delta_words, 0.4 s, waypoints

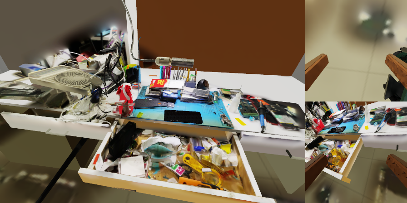R 528 366 193, -35 43 83, 92 30 24, 72. L -418 913 -131, 0 99 15, 100 0 2, 72. Base. Camera 529, 0 57 82, 100 0 0

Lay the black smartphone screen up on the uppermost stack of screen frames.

R right 0 tipaway 0 L tipaway 0 B520502504
